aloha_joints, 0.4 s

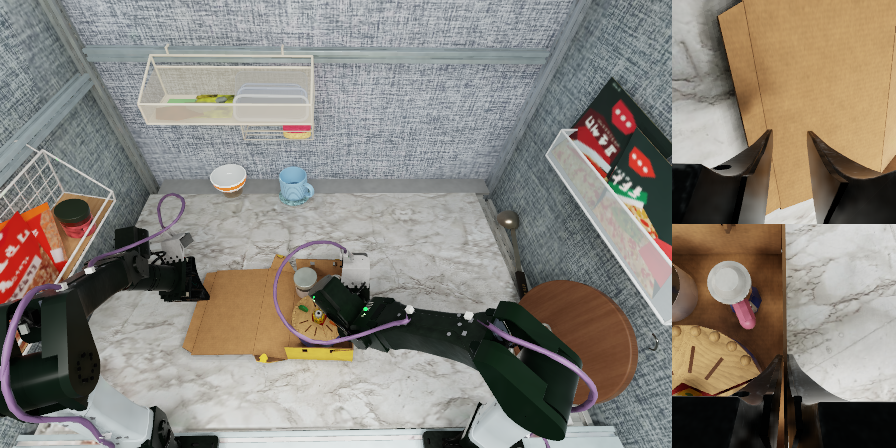R joints 52 96 53 -12 41 40, 302 -73 71, 79 -7 -61, -5 -100 5, 4. L joints 14 96 56 -31 33 11, 330 304 64, 42 -45 -79, -15 -89 43, 28. Camera -76 -17 806, 65 -2 -76, -2 -100 1
[0.246, 1.670, 0.984, -0.533, 0.570, 0.191, 0.33, 0.909, 1.673, 0.920, -0.212, 0.715, 0.701, 0.04]

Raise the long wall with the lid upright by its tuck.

[0.325, 1.620, 0.943, -0.517, 0.575, 0.171, 0.34, 0.909, 1.673, 0.919, -0.219, 0.718, 0.698, 0.00]
